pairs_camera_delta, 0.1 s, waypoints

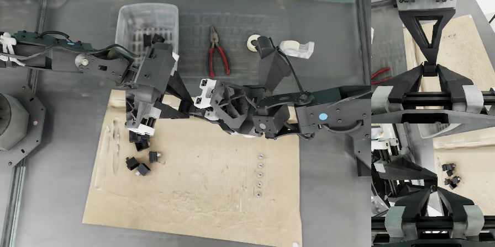R 24 -25 599, -71 -6 70, 64 36 68, 7. L 0 -29 616, 76 35 54, -29 94 -21, 23. Camera 788, -4 -24 -97

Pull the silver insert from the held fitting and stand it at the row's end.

R: position x=+18 y=+5 z=-16 rotation rx=+0.1 ry=+0.0 rz=+0.1 grip=-7 | L: position x=+0 y=-1 z=+0 rotation rx=+0.1 ry=+0.0 rz=+0.3 grip=-23
